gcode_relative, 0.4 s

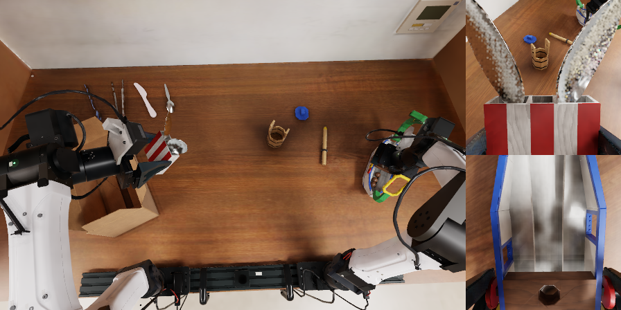R 312 -464 45, 20 -11 -97, -52 -85 -1, 76. L 273 178 304, 38 -79 -48, -90 -44 2, 66. Camera 67 31 793, 36 -2 -93, -3 -100 0

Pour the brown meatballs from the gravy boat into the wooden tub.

T1 G91 G1 X-2.7 Y39.0 Z39.7 A-2.7 B-4.6 C-0.6 S34.0
T2 G91 G1 X0.0 Y0.0 Z0.0 A0.0 B0.0 C0.0 S60.0
